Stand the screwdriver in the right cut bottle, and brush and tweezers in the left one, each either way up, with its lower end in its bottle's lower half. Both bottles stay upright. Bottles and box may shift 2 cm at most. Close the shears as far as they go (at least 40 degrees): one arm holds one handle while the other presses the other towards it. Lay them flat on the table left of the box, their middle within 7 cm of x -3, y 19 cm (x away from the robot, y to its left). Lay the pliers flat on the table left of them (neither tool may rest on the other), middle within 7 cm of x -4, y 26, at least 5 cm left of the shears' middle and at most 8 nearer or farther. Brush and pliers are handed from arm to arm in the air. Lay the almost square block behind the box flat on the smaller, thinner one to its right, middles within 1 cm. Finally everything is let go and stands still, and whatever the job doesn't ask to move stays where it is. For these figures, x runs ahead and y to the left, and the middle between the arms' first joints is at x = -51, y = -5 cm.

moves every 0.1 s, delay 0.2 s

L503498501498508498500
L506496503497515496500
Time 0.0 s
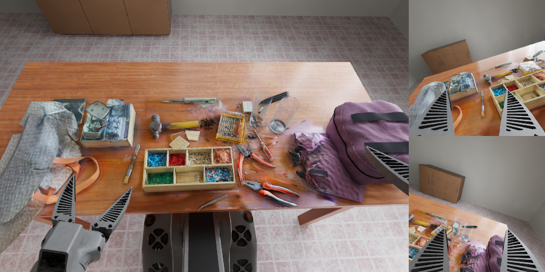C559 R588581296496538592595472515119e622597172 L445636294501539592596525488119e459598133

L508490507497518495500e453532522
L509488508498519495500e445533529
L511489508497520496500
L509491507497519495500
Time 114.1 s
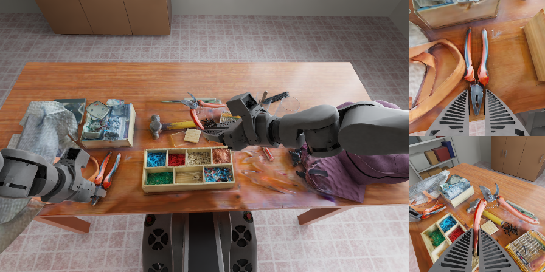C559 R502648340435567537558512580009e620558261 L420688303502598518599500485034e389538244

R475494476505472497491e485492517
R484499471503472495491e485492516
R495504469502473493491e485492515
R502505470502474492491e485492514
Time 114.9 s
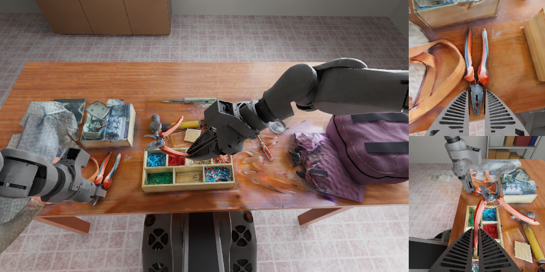C559 R497649317438577488485504599009e608552272 L420688303502598518599500485034e389538244

R525506485499484490491e489495508
R524504489499487491491e490495507
R521502492499490492491e492496505
R516501494499493494491e494497504
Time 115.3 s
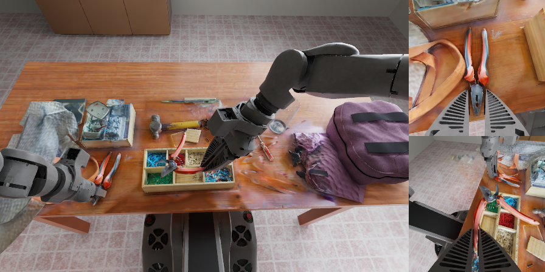C559 R508652310455585474464509593009e604550275 L420688303502598518599500485034e389538244

R508500497499497497491e496499502
R503500499e499499501
hold
hold
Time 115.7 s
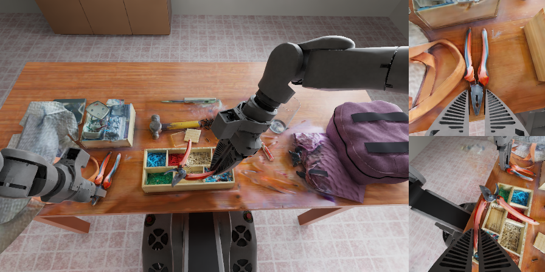C559 R513653309461587471459512590009e602549276 L420688303502598518599500485034e388538243

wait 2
L500477499
L500454498
L502442500
L503441502
L514445503501503498500
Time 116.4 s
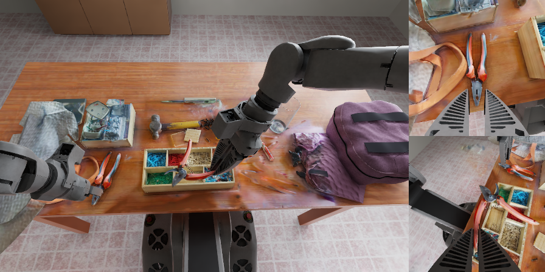C559 R513653309461587471459512590009e602549276 L420675301502599517599500485034e387534237

L525449504501507496500
L531464505502508496540
L534478505502509496540
L536486503501509495540
